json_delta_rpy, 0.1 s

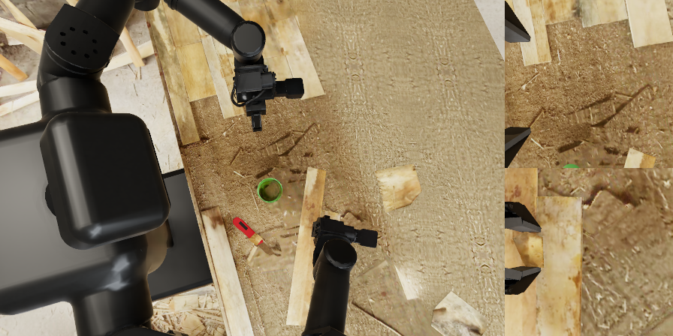R 424 -171 21, 0 0 -100, -44 -90 0, 45. L 324 227 149, 0 0 -100, -17 -98 0, 100. Camera 218 -114 1064, 6 19 -98, 96 -28 0

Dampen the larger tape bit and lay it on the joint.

{"right": {"position": {"x": -0.3, "y": 0.3, "z": -2.1}, "grip": 0.40}}
